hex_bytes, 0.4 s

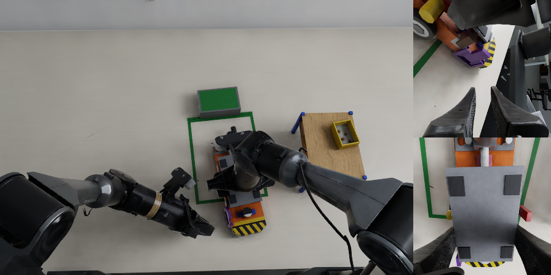R 82 782 225, -1 100 2, 97 0 23, 76. L -2 793 133, 78 58 -23, 40 -75 -54, 21. Camera 850, 0 91 41, 100 0 0

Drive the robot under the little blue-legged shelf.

7FF8088037FC7F880018B800800800800800800CD1
